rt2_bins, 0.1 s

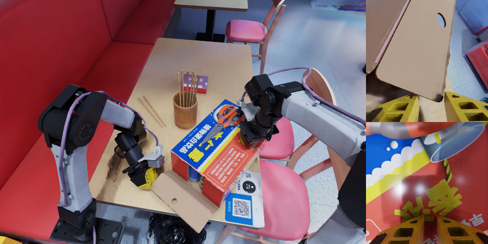R 321 -150 151, 19 10 -98, 45 -89 0, 12. L 166 157 41, -55 -59 -59, -82 24 53, 24. Camera -122 -4 725, 64 11 -76, 16 -99 0

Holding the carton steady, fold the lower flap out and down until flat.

0 128 128 128 128 128 128 224 131 126 135 123 112 136 192
